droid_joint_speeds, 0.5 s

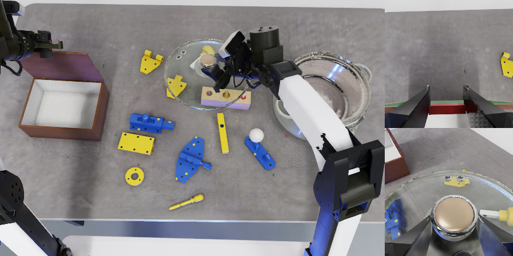R joints 19 114 97 -21 -33 -23, 495 -44 196, 44 71 -55, 84 -54 -3, 45. L joints 12 108 110 -48 11 10, 506 371 257, 68 -4 -73, -5 -100 1, 34. Camera 2 1 882, 41 0 -91, 1 -100 1

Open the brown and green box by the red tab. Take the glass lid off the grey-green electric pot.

[0.21, 0.08, 0.12, -0.02, 0.03, 0.02, 1.00, -0.02, 0.15, 0.23, -0.09, -0.03, 0.00, 0.66]
